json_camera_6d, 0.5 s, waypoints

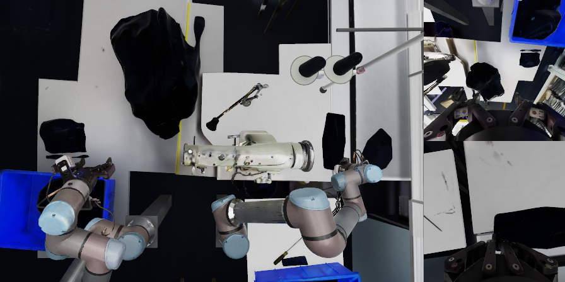R 682 153 1454, -2 4 100, 15 -99 4, 9. L -408 67 956, -4 -45 89, -100 1 -4, 87. Camera 1485, 2 -4 -100
{"right": {"position": [0.682, 0.153, 1.454], "rotation": [-0.989, -0.150, -0.011, 0.149, -0.988, 0.044], "gripper": 0.009}, "left": {"position": [-0.408, 0.067, 0.956], "rotation": [-0.011, 0.892, 0.451, -0.999, 0.006, -0.037], "gripper": 0.087}}

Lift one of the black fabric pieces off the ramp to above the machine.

{"right": {"position": [0.675, 0.152, 1.320], "rotation": [-0.989, -0.150, -0.008, 0.150, -0.988, 0.042], "gripper": 0.000}, "left": {"position": [-0.408, 0.067, 0.956], "rotation": [-0.011, 0.892, 0.451, -0.999, 0.006, -0.037], "gripper": 0.087}}
